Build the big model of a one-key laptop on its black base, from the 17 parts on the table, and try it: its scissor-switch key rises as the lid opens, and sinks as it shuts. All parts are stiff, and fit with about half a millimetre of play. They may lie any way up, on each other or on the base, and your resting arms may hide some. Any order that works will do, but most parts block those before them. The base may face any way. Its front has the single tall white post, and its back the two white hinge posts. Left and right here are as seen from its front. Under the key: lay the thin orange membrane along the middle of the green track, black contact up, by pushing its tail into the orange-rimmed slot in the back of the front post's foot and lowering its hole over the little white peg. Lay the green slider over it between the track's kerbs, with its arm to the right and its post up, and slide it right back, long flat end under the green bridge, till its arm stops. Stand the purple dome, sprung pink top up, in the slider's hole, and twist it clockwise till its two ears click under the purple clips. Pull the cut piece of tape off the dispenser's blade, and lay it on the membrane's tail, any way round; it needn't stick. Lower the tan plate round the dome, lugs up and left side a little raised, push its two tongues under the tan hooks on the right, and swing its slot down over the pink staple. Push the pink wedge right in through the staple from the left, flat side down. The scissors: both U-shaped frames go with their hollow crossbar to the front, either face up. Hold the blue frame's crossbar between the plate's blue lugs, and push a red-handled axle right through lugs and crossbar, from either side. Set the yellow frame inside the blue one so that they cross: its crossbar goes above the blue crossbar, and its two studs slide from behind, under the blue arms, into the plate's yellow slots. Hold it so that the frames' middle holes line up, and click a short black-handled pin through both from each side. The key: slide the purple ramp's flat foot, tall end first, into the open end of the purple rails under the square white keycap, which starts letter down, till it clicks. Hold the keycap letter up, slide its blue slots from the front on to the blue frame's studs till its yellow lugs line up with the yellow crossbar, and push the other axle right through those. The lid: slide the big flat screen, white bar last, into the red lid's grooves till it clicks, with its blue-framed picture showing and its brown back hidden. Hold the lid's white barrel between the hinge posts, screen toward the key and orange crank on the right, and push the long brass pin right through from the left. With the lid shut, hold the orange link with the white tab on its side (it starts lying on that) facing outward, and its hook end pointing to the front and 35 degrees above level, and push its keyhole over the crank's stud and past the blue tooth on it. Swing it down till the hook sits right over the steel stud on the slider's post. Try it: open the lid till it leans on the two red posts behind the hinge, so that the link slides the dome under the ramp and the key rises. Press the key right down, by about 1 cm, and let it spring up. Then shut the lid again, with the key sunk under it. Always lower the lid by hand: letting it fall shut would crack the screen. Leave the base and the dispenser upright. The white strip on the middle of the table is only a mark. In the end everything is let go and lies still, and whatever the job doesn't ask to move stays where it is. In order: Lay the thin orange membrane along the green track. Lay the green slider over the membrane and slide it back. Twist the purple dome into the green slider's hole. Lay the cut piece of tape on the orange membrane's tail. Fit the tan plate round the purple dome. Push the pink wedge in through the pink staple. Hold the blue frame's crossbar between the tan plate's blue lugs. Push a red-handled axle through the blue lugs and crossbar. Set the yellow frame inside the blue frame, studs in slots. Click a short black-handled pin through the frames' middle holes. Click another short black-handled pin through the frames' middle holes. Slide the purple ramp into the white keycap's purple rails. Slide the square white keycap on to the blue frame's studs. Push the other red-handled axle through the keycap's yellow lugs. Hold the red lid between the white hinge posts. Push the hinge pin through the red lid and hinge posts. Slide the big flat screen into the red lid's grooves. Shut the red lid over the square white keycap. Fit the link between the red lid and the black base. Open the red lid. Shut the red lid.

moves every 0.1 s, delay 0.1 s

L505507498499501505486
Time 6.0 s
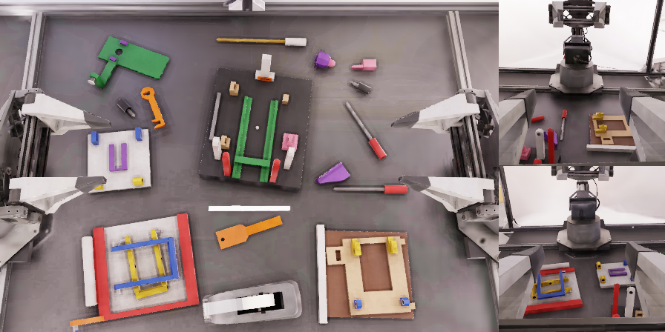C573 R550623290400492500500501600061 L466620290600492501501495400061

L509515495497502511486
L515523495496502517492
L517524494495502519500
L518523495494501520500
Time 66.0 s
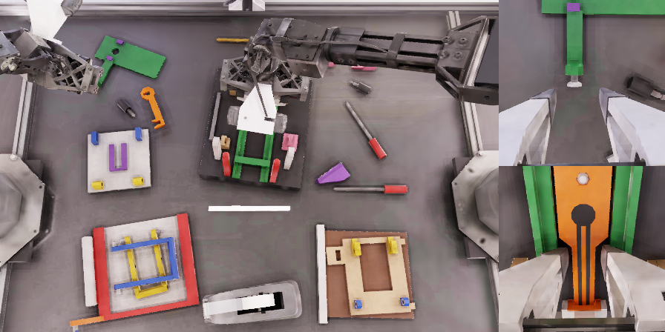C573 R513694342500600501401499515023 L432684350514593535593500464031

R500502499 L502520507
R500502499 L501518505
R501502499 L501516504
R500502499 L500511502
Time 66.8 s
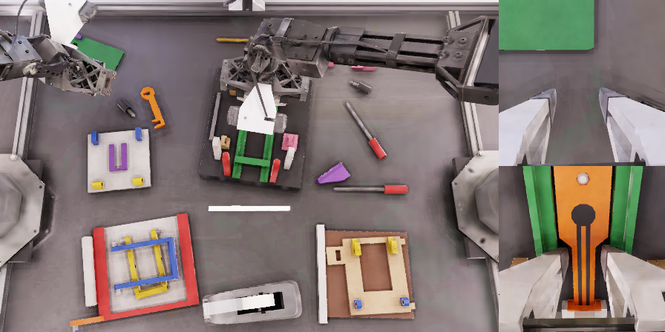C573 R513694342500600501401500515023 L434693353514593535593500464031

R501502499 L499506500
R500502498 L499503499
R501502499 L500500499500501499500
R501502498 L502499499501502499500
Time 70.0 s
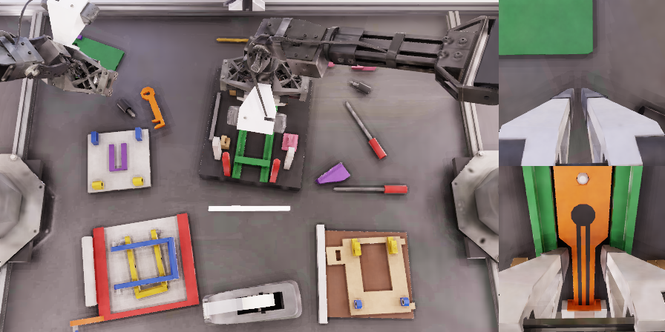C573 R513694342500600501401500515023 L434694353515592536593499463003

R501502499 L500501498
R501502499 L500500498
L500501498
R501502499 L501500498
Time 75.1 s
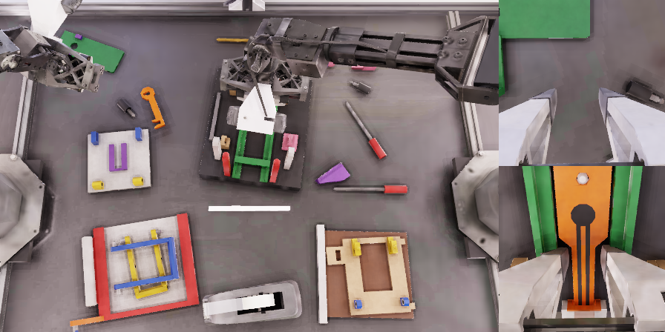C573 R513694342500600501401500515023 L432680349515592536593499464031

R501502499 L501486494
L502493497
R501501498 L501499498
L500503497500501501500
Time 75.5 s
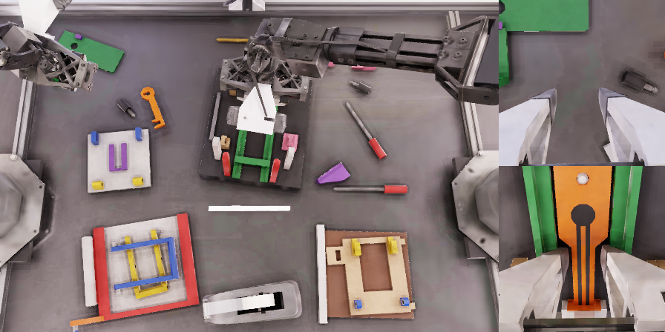C573 R513694342500600501401500515023 L432677347515592536593498464031

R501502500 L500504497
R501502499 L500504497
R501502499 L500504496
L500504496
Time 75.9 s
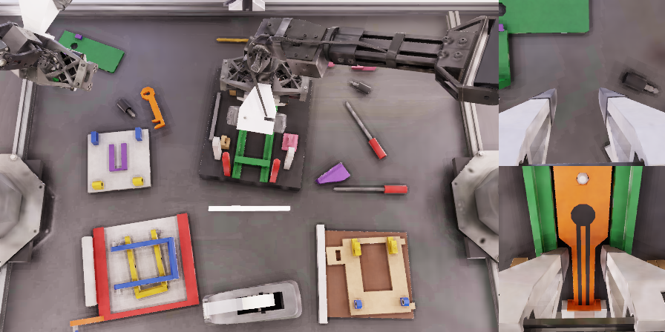C573 R513694342500600501401500515023 L432677348515592537593499463031

L500505496
L500504496
R501502499 L500505496
R501502499 L500504496
R501502499 L500504496
L500504496
R501502499 L500504496
R501502499 L499505496
L500504496
R501502500 L499504497
R501502499 L500504496
R501492499 L492506498
R500481499 L484508499
R502470501500501501500 L470509503499499501500
R502459504502502503500 L462509505
R500462505503502504500 L470509503
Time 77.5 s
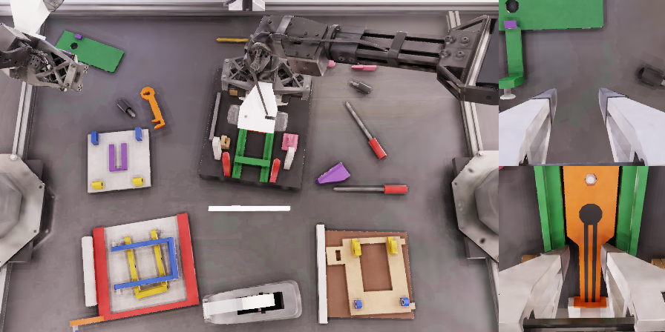C573 R515690341502600499401502516023 L424678349515592536592500462031

R499467504507506508500 L471509502499497500500
R499471503512510512500 L468510502
R503469502513511514500 L467510503
R505467501513511515500 L473509502
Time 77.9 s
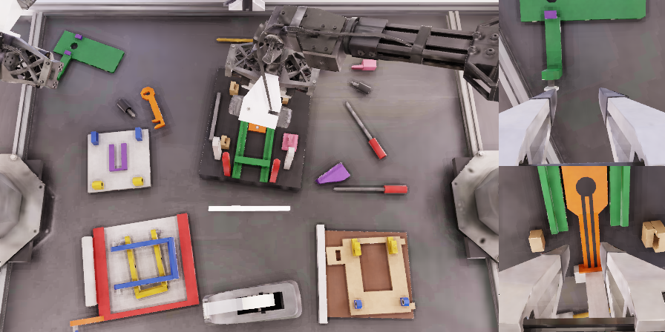C573 R515683342493599510404491527023 L413680351514592536593501462031

R509467503512512516500 L486507499
R513467508512513517500 L495504497
R517473510510513517500 L500504496
R519477511509513518500 L500504496
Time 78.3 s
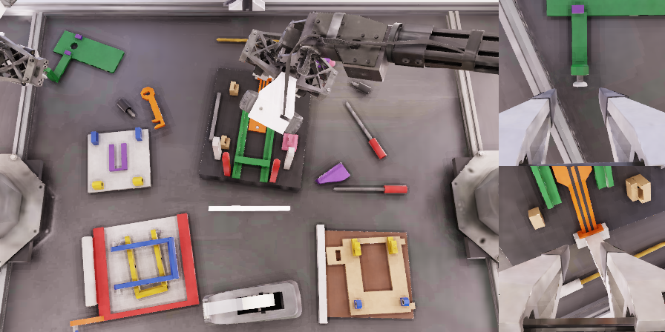C573 R519674344478594525413470539023 L410681352514592537593500464031

R519484511508513518500 L500504496
R518488511507514518500 L500504496
R520492511505513519500 L500504496
R522493511504513519500 L500504496
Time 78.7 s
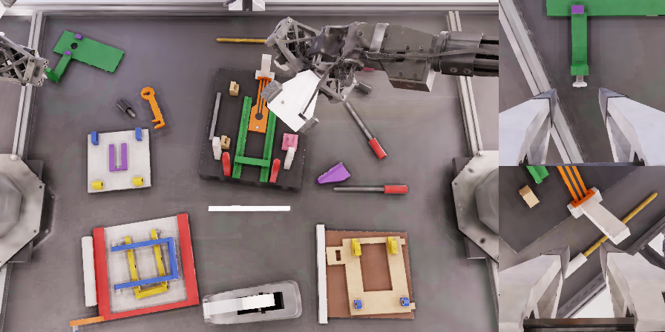C573 R526671346465586536429450550023 L410681352514592537593500464031

R525493513502513520500 L500504496
R524492512501512521500 L500504497
R521491511499511522500 L500504496
R519492510498511522500 L500504496
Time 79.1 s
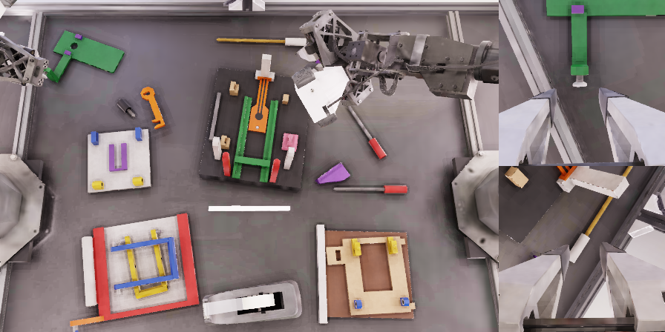C573 R534670350451576544452435560023 L410681352514592537593500464031

R524496509497511519500 L500504496
R529500509496511516500 L500503497
R528501509495510517500 L500504496
R523500509494510518500 L500504496
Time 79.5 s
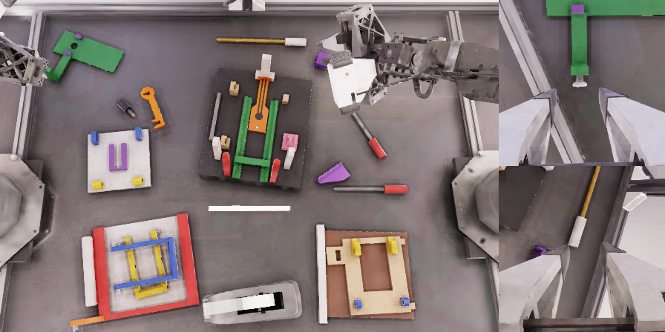C573 R543670353442567548476431568023 L410681352514592537593500464031

R519501507491510519500 L500504496
R518501507490509519500 L500504496
R519506507489508517500 L500504496
R519511507488508516500 L500504496
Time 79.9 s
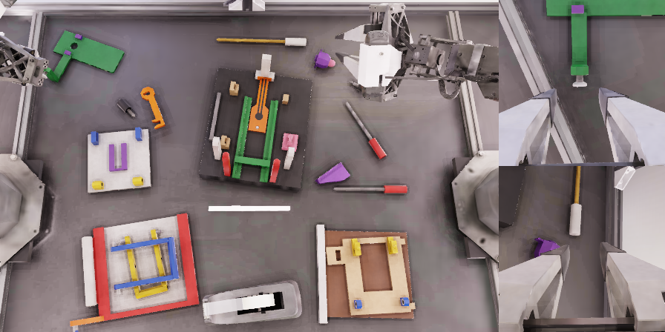C573 R550671356434558549502437577023 L410681352514592537593500464031

R518517505485508515500 L500504496
R516520504484508514500 L500504496
R513523503482507513500 L500504496
R510526501481506512500 L501503497
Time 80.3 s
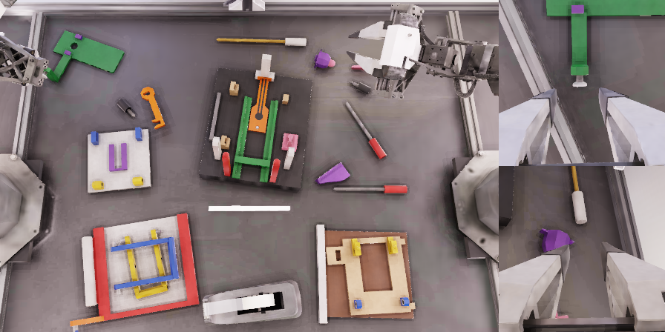C573 R555676358429554546520454586023 L410681352514592537593500464031

R508525500480505512500 L500505496
R506522500482504511500 L500503497
R504514499488503508500 L500503497
R503512499489502507500 L501502498
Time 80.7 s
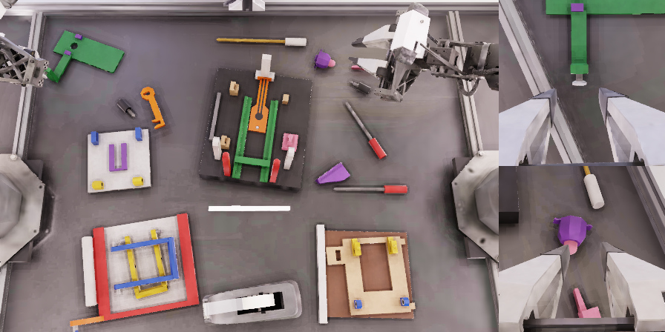C573 R558684359425553539531475592023 L410681352514592536593500464031

R502511499489502507500 L501502498
R503512500489502507500 L501502498
R503508501492502505500 L501502498
R502506502492502505500 L501502498
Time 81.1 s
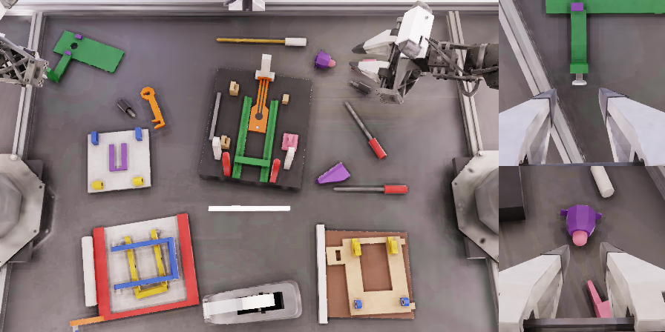C573 R559688358422552535534489593023 L410681352514592536593500464031

R501505503492502506500 L501502498
R501506503492502506500 L500502498
R501503503495501504500 L501502498
R499500502498500503500 L500502498
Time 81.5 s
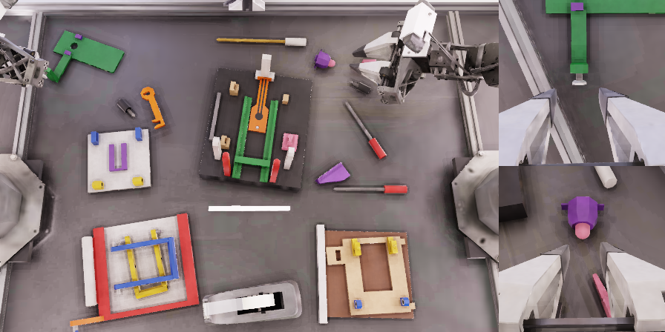C573 R559690358420551532537499593023 L410681352514592536593500464031

R499499500 L500502499
L501502498
L501502498
L500502498
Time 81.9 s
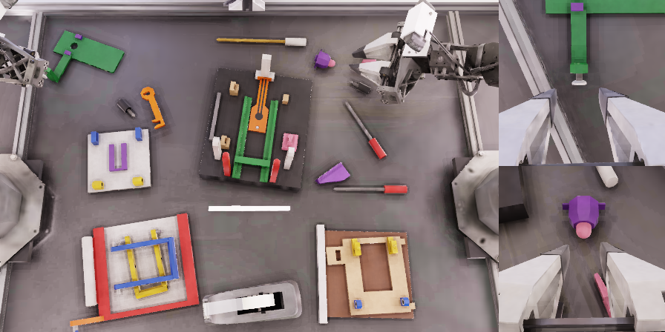C573 R559690358420551531536500593023 L410681352514592536593500464031

L501502498
L501502498
L500502498
L501502498
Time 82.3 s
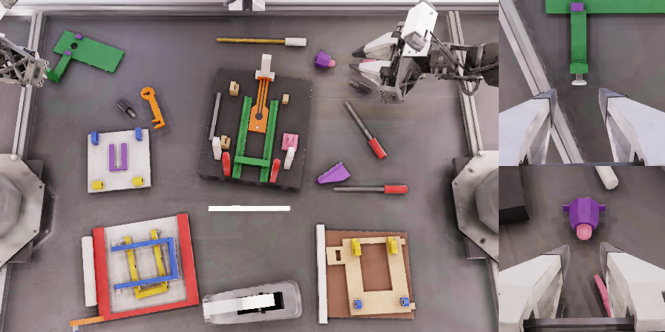C573 R559690358419550531536500593023 L410681352514592536593500464031

L501502498
L500502498
L501502498
L501502498
L500502498
L500502498
L503511500
L504519502499501500500
L504519499
L504518500
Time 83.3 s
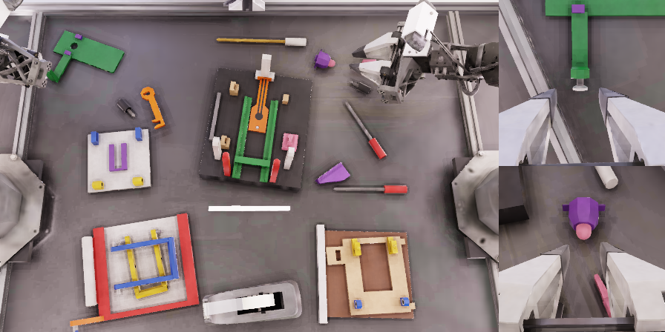C573 R559690358419550531536500593023 L410685353514592536593500464031

L504517501
L504518502
L503513501
L503511500
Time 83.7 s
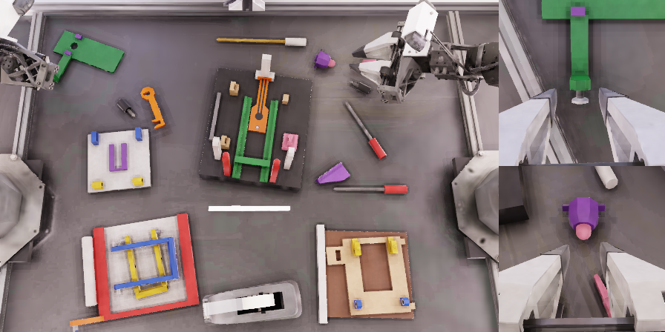C573 R559690358419550531536500593023 L411690355514592536593500464031

L503510500
L503511499
L503511499
L503508499
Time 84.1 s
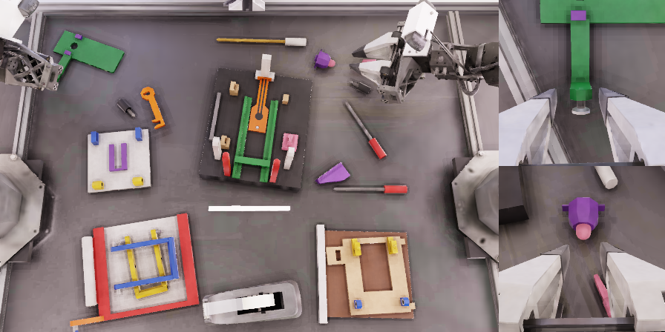C573 R559690358419550531536500593023 L411693356514592536593500464031

L502505497
L502503496
L501502497500501500500
L500500500
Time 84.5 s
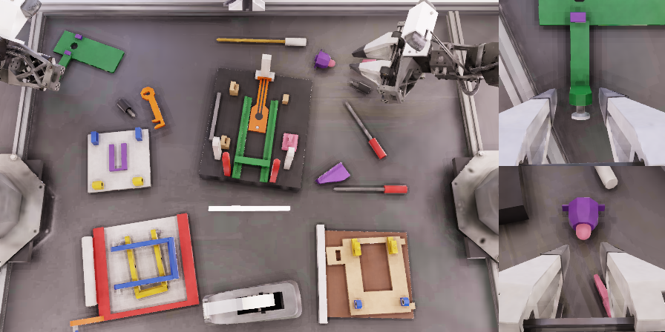C573 R559690358419550531536500593023 L412693356514592536593500464031

hold
hold
hold
L500501498
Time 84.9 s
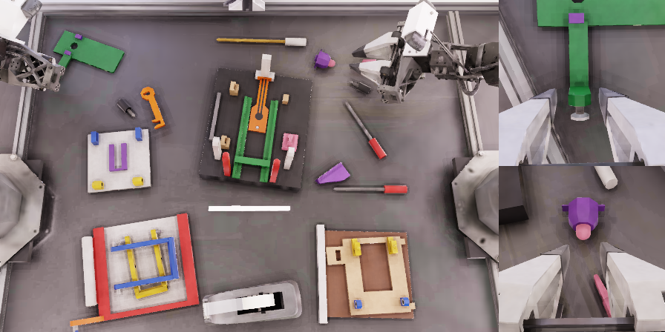C573 R559690358419550531536500593023 L412693356514592536593500463031

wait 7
L500500500501499500476
L500500500501499500476
L501500500501500500487
L500499500500500500492
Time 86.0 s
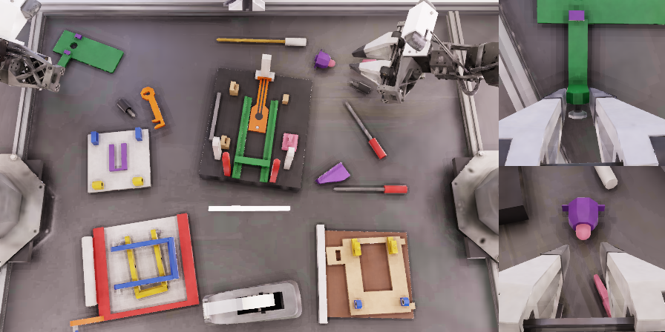C573 R559690358419550531536500593023 L411693356514592536593500464016

L501499500500501500492
L501500500500501500492
hold
hold
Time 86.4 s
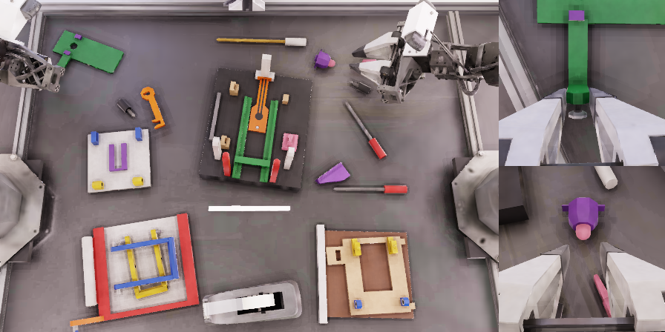C573 R559690358419550531536500593023 L411693356514592536593500464016

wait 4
L500490501
L500480501
L503463502
L506450503
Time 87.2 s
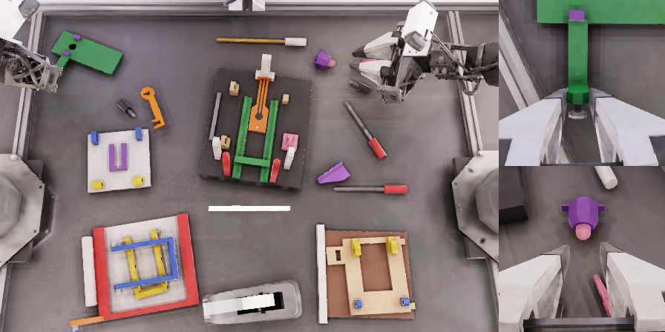C573 R559690358419550531536500593023 L411689354514593535593500463016

L510439502
L513433501
L514430500501504500490
L515429500501508500490
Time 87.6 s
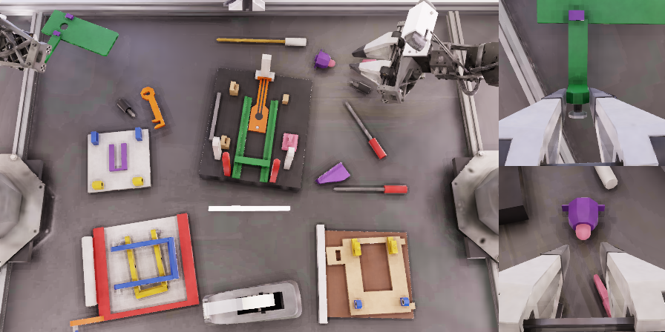C573 R559690358419550531536500593023 L415668354515593534592500462016

L519432500500514501490
L524436498500519501490
L532445496500521501490
L537453495500521501490
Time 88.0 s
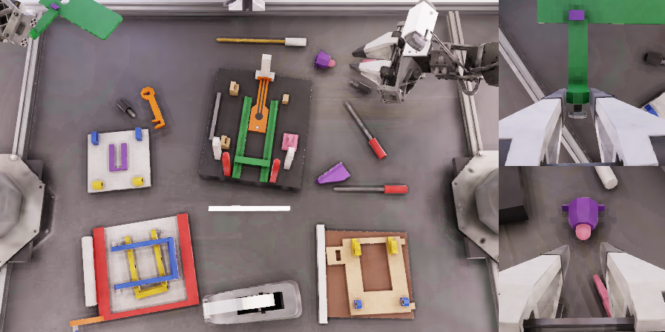C573 R559690358419550531536500593023 L423648353520593530582501443016

L540466495500521501490
L541474494500520501490
L530482497500514500490
L531488497500513500490
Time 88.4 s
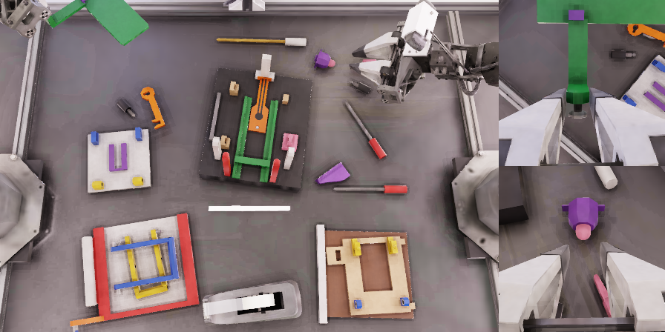C573 R559690358419550531536500593023 L436640350524594523566501425016

L535490496500514500490
L535491496500513500490
L538492494500514500490
L539493494500513500490
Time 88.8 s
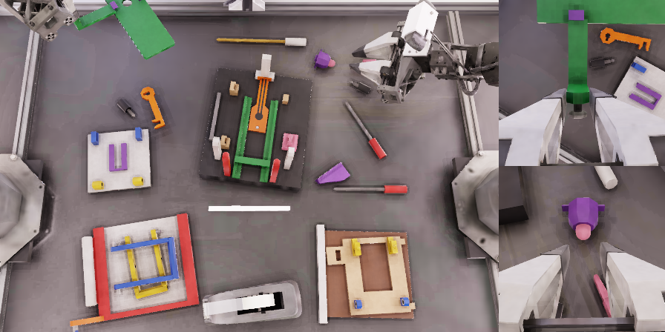C573 R559690358419550531536500593023 L446639348526595518553501415016

L542494494500514500490
L530494496501510499490
L530494496501511499490
L534494497501513499490
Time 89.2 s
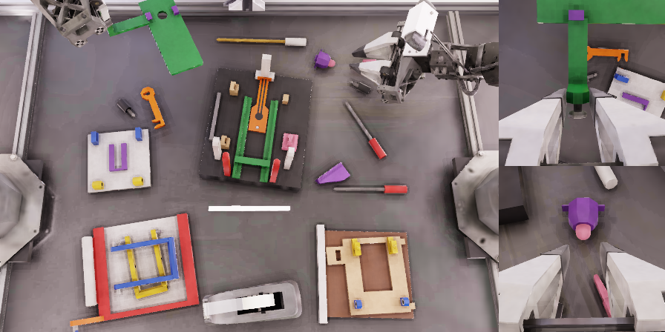C573 R559690358419550531536500593023 L458639346527595513541501409016

L536494495500513499490
L539496493500515499490
L539499493500518500490
L529499496500513499490
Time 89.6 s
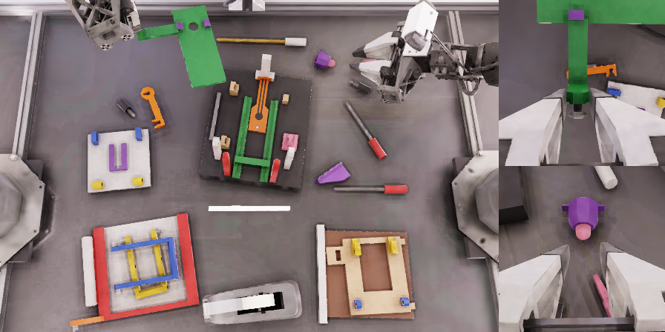C573 R559690358419550531536500593023 L470640344528596507522500402016

L528504495500513499490
L531509496501514499490
L527508498501512499490
L525512496501512498490
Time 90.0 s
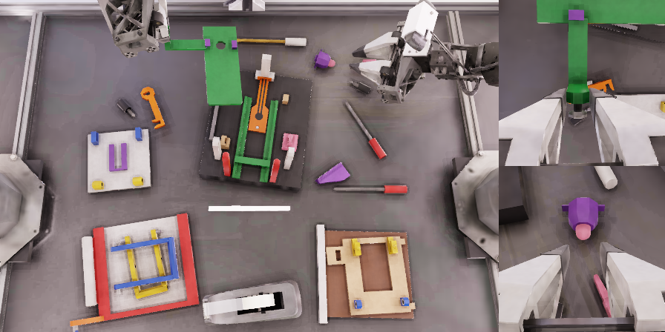C573 R559690358419550531536500593023 L479646342527596501505500400016

L522519497500512498490
L523526497500513499490
L515517497500509499490
L511520496500505499490
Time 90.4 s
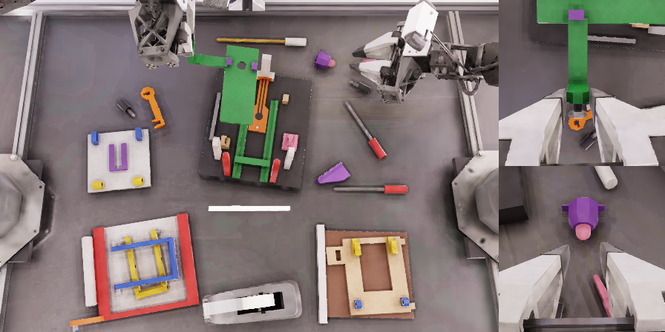C573 R559690358419550531536500593023 L486654342527596497490500400016

L510527497500503499490
L511535498499503499490
L508524497
L507521497
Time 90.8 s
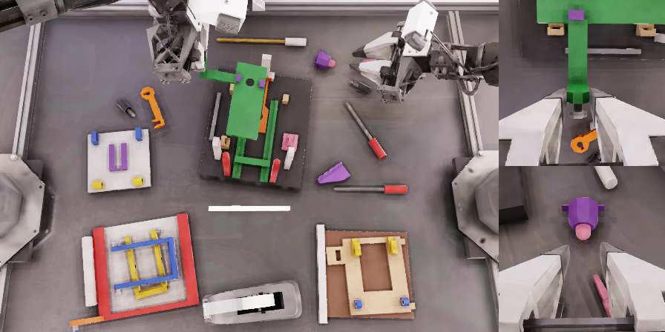C573 R559690358419550531536500593023 L489665341527596495487499401016

L508520498
L507522498
L506517498
L505513498
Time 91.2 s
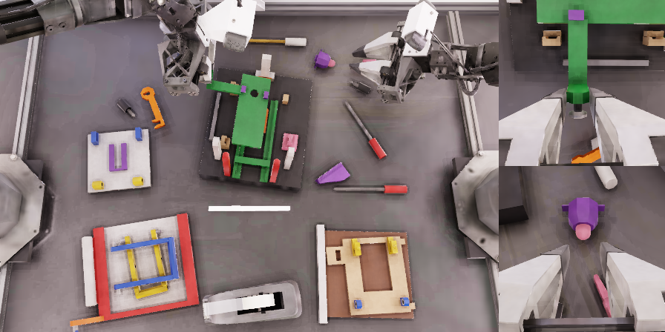C573 R559690358419550531536500593023 L491674341527596495487499401016

L505509499
L504506499
L503505498
L503505498
